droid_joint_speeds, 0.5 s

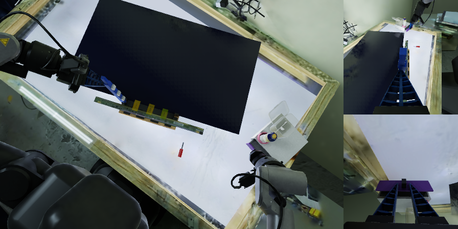R joints -98 -84 99 -89 86 -59 -48, 486 -378 34, 30 -7 -95, 22 97 0, 29. L joints 75 97 82 -114 -19 -56 -19, 331 246 213, 36 -76 -55, -90 -44 1, 0. Camera 249 -66 927, 18 9 -98, 60 -80 4

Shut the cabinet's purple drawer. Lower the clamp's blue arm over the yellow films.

[0.04, 0.18, -0.03, 0.35, -0.11, -0.02, -0.20, 0.71, -0.03, 0.60, 0.16, -0.18, -0.45, 0.51, -0.70, 1.00]
